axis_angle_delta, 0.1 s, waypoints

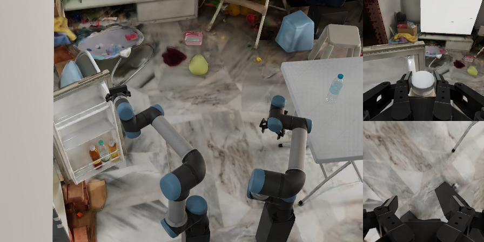R 325 -247 762, 0 -1 -100, -66 -75 0, 85. L 528 594 1063, 90 13 -41, 15 -99 0, 35. Camera -1178 539 2800, 64 -11 -76, -17 -98 0

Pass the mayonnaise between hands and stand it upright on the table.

right position: 0.0 0.0 0.0
left position: -5.2 -10.7 -4.1; rotation: 0.01 0.04 -1.00 18.0; gripper: 0.0
